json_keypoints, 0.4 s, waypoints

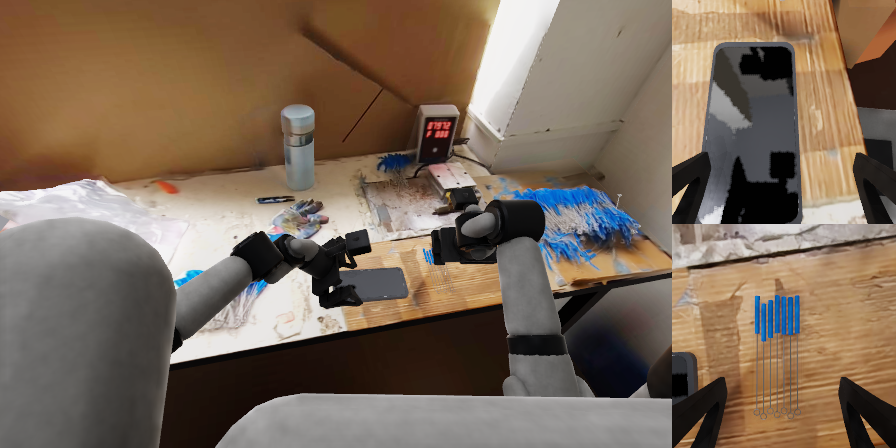R 513 -179 88, 49 2 -87, 4 -100 0, 71. L 456 27 55, 5 -68 -73, -100 -9 0, 89. Base. Camera 66 57 629, 70 1 -72, 1 -100 0
{"right": {"points": [454.3, -181.8, 192.5, 511.2, -133.7, 88.0, 515.0, -224.8, 87.9]}, "left": {"points": [449.9, 108.5, 142.9, 402.1, 22.5, 55.2, 510.6, 31.8, 54.6]}, "base": [0.0, 0.0, 0.000]}

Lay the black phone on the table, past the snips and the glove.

{"right": {"points": [454.4, -182.9, 191.8, 511.7, -134.3, 87.7, 515.5, -225.5, 87.2]}, "left": {"points": [449.6, 108.5, 142.9, 402.2, 22.3, 55.2, 510.6, 32.1, 54.6]}, "base": [20.8, -0.5, -0.004]}
